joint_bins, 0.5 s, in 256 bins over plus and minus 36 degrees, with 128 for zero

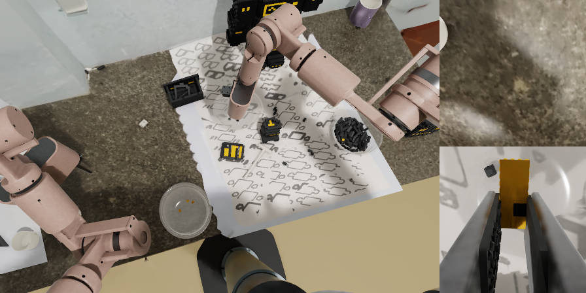R joints -20 103 47 -23 37 85 -29, 551 -80 63, 4 6 -100, 84 -54 0, 11. L joints -128 -107 85 -103 25 138 -29, 424 407 122, 0 -2 -100, 66 -75 1, 82. Camera 214 64 833, 29 -7 -96, -25 -97 0

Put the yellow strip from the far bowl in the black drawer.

132 124 127 115 132 141 133 0 128 128 128 128 128 128 128 254
